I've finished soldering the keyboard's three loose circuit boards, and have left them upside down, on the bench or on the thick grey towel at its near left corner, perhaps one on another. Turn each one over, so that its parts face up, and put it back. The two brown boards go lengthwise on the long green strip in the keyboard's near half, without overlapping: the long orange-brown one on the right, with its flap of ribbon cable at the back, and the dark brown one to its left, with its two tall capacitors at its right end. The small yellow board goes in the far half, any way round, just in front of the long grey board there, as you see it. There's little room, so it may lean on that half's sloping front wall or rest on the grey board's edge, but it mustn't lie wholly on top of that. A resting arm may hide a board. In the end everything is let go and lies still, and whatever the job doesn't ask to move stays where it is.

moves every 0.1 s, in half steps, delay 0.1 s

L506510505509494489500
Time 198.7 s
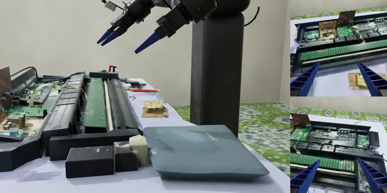C511 R453518585422559479472497596103e571473612 L492518477419558502503501600103e610455479

L509518507516486477500
L507520511521478468491
L511526513526472460491e451556506
L511526513526470460490e436562492
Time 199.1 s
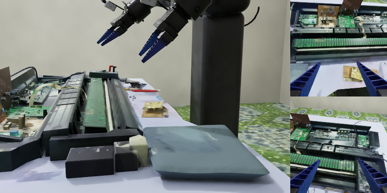C511 R453518585422559479472497596103e571473612 L496525479436577501484486598096e603463483

L511526515522470460494
L509526515518466459491
L509530517516464459493e408556498
L510532523516460461492e413546490
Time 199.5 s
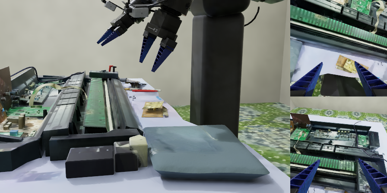C511 R453518585422559479472497596103e571473612 L500531483463593501454481587085e588475486

L512534527511460463495
L512536547509458465495
L511538555509454467500e433520508
L509540573507452470500e442514493
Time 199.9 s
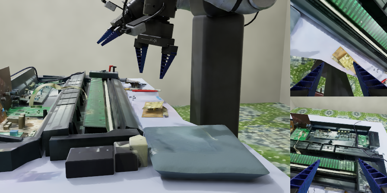C511 R453518585422559479472497596103e571473612 L503539491489599501424491564079e572481488

L511542579502450474500
L512546587500450476500
L512548585498450476500e442506495
L509548555496466482500e451504490
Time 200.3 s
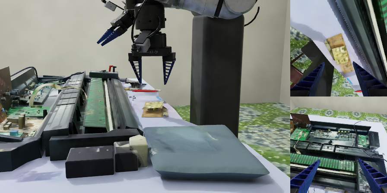C511 R453518585422559479472497596103e571473612 L505548509507600501404507528078e562483488

L502548518495482486500
L504530504499492492500
L500508502
hold
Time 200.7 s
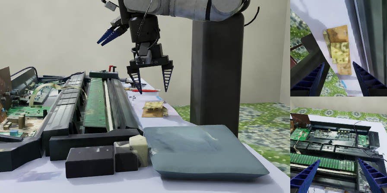C511 R453518585422559479472497596103e571473612 L506554511513599500403513521078e556484488

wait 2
L498512500498500498495
L496522498499500494495
L498530500499500494495e474500476
L498536498e475500470
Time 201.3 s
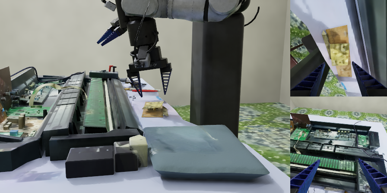C511 R453518585422559479472497596103e571473612 L505558512516599500403516520073e554484487

L501528494
L502516498
L502508500
Le489498483
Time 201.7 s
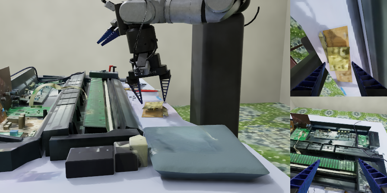C511 R453518585422559479472497596103e571473612 L505562511516599499403516520072e552484483

Le489498483
L496500498
hold
hold
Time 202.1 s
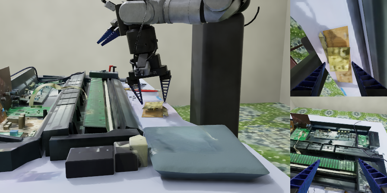C511 R453518585422559479472497596103e571473612 L506562511517599499403516520072e551484482

hold
L500504498
L502508498500500498500
L502510500e482498476
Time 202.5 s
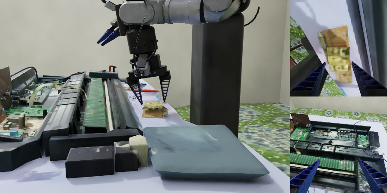C511 R453518585422559479472497596103e571473612 L506563511517599499404517520072e550483481

L500510502e479496468
L500510496
L502510500
L502506500
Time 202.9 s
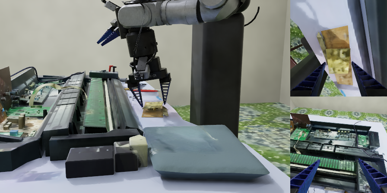C511 R453518585422559479472497596103e571473612 L506565511517599499404517520072e548483477

Le489496485
Le489496485
hold
hold
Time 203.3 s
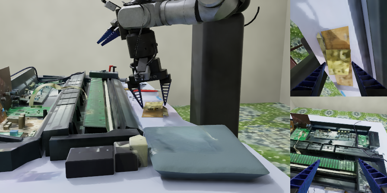C511 R453518585422559479472497596103e571473612 L506565511517598499404517520072e547483476

hold
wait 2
L500500500500500500460
L500500500500500500460
R505494488487504491500e485498531 L500478500500500500460e486494473
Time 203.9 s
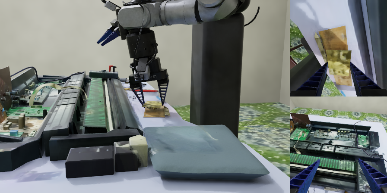C511 R453518585422559479472497596103e570473613 L506565511517599499404517520054e546482475

R510488479476508482500e474500540 L502456500500500500460e483492462
R509478465466510475500 L490426503512510505460
R512474461459514468500 L487408513524516506460
R512468461457516468500e448512517 L475416512533520511490
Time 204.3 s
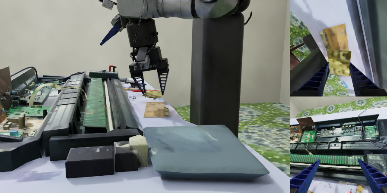C511 R456515579433568469483526595103e563474617 L505551512516598506405514527054e545480467

R512470461457518466500e446510521 L470432515543526516490e499474426
R511472463461516462500 L467442511545526518490e501470420
R511472463463518463500 L465444511542526522490
R511474463463520461500 L465446515544524524490
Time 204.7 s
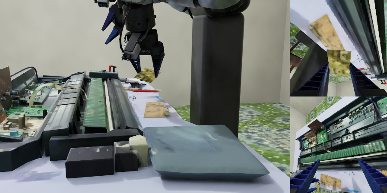C511 R460510570448573456507556583103e552477619 L499538516509593536412490547054e546476455

R514476459464520459500e443506507 L469448513544524524490
R512474461466520457500e444500519 L469448511542522526490
R515478463468518455500 L469450509540520526490
R513476463470518455500 L469450509540518528490
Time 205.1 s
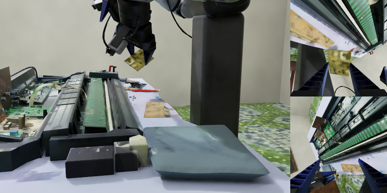C511 R464505561465574442540568562103e542478619 L493526520501577563428457554054e549474450

R514476461470518453500e455496508 L467450509539516532490
R512474459472518451500e458492518 L469450511539514532490
R514480461474518451500 L469450511539514534490
R518478459474516450500 L469450511539512536490
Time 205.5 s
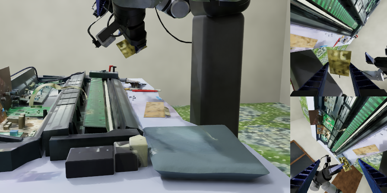C511 R467499552482569430571558540103e533478619 L487515523495554584450426545054e551474450

R518476459477516448500e469494507 L469450511539508534490
R514474459479516448500e468490517 L469448513539506536490
R516480461481514446500 L467448513539506538490
R516478459481514446500 L467448511539504538490
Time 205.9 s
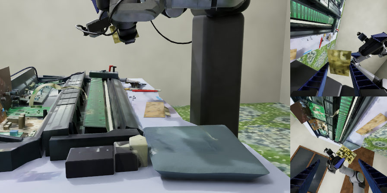C511 R471494543499560420593530522103e527477619 L481503526489525596477405522054e549476455

R518476457483512444500e478494502 L467446511539500540490
R513482467488508459500e482490518 L475460510528498529490
R508492481494504473500 L483474507518498518490
R505496490497502488500 L492488501509500509490
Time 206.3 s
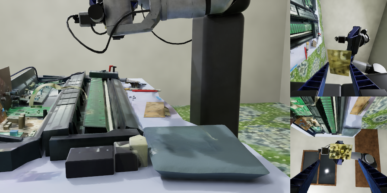C511 R474490537511551415599501514103e524476618 L476495529486501599499400501054e545479461

L496498500
hold
hold
hold
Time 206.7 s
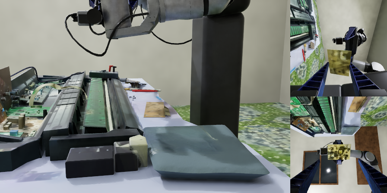C511 R474490536512550414599500513103e523476618 L475495529487500599500400500054e544479462

R503508486506500501500
R506516472512500501500
R508520455518498504500
R509526445522498506500e471494491
R508518455518498506500e474494496
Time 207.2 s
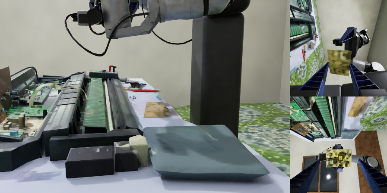C511 R475495528510561421599500513103e521477616 L475494529487500599500400500054e544479462

R508514473514498503500
R503504488506498503460
R503498494500498502460
R500498500500500500460
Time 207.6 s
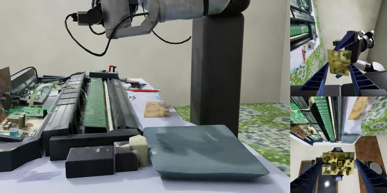C511 R476497525510565425599501514081e518476615 L475494529487500599500400500054e544479462

R500498500500500500460
R500500500500500500460
R502500500500500500460
hold
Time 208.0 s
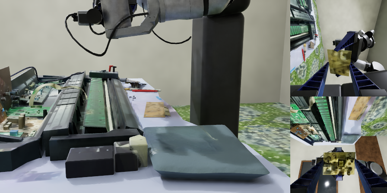C511 R476497525510566425599501513081e518476615 L475494529487500599500400500054e544479462

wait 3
L500500500500500500523
L500500500500500500523
L500500500500500500519
hold
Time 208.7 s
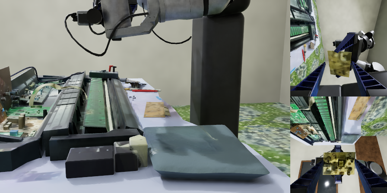C511 R476497525510565425599501514081e518476615 L475494529486500599500400500076e544479462

hold
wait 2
R494502522500498502490 L504500478
R488504541502498504490 L508500455
R458524561510492521490 L517524447485498485500
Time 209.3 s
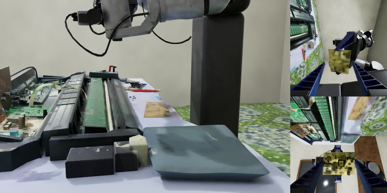C511 R476497528510566425599502515081e517475617 L476494524487500599500400500076e545478459

R438540567517480540490 L526544454473498469500
R424546563522476546490 L532554479467496465500
R423546553522474548490 L532558503465494463500
R425548549524472546490 L535558513465492463500
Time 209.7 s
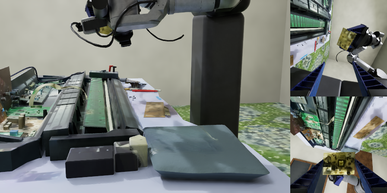C511 R462506541499577436588531535081e513471622 L481505519487526596473406521076e550475453

R427550552526472545490 L533556511465490463500
R427548550528470543490 L533556511465488465500e526486474
R427548550528468541490 L533556511465486467500e520486478
R427546550531468539490 L537556511465484467500
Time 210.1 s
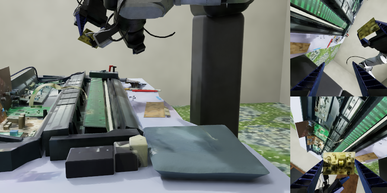C511 R447516551485585450564547561081e507467624 L487518520488554583445427540076e556474449

R427548554533468537490 L535554513465480469500
R427548552533466537490 L533554513464478471500
R427548552535466535490 L533552515464478473500
R429548552537466531490 L535552515464476473505
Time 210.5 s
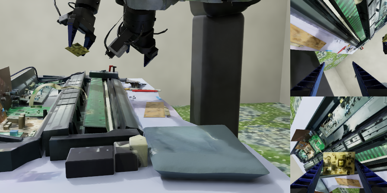C511 R432527562471590467531542585081e501463624 L493531521491578563422455544076e557474451

R427546552538466529490 L533550517466476475505
R427548554539466530490 L531552517466474479500
R427550554542468528490 L531552515464472481500
R438564545538472522490 L533554515463470483500
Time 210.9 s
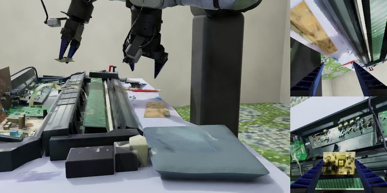C511 R416537573457589484500518598081e496461620 L499543523495593537408481534080e556478460

R444576537533474517490 L529556513463468485500
R467584527521484510490 L529564511463468487500
R484584519512494505490e497518444 L526568506463468489500
R495562510 L522552504473476492500
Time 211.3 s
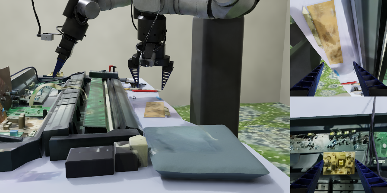C511 R409553577451587492485501599081e493462611 L504556524498600508401497512080e555482472

R497540506 L514536503480486494500e470502515
R493514505 L506520501490494497500e472500495
R498504502 L500506498
R496498502
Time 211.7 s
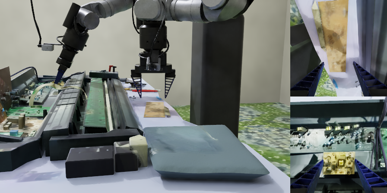C511 R409559578451587493486500599081e493464606 L506561524500600500400500506080e552483477

R496498502
R496498500
hold
hold
hold
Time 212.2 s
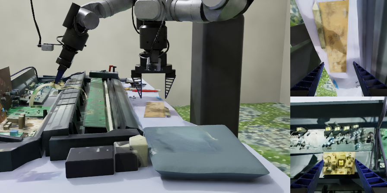C511 R408558578451587493486500599081e493463606 L506561524500600500400500506080e552483477

hold
R500504500
R500510502
R500510502
R500510502
R498512502
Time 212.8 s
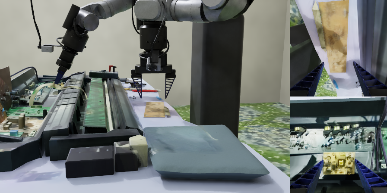C511 R408560578451587493486500599081e493463604 L506561524500600500400500506080e552483477

R500510502
R500506502
R502506500
R502508502
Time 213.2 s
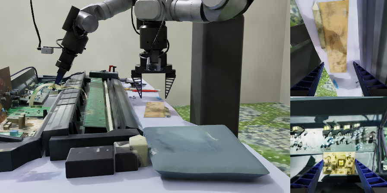C511 R408562578450587493486500599081e492463603 L506561524500600500400500506080e552483477

R502510502
R504510502
R504510502
R506512503
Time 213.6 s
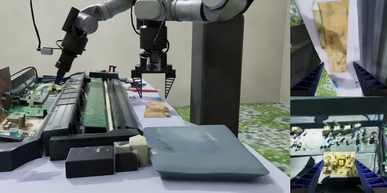C511 R407563578450586492486500599081e492463601 L506561524500600500400500506080e552483477

R506512503
R500500500500500500490
R500500500
hold
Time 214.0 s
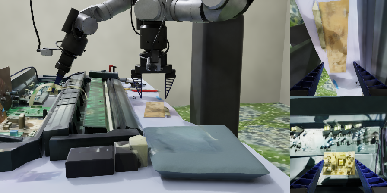C511 R407563578450586492486501599081e491463600 L506561524500600500400500506080e552483477

R502502504
hold
hold
L502504500
L504508502
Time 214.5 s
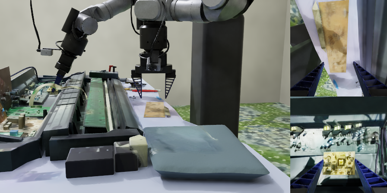C511 R407563578450586492486501599081e491463600 L506561525500600500400500506080e551483476

L506512501498498500500
L508514499e485496483
L508512503500498500500e480496478
L500512498
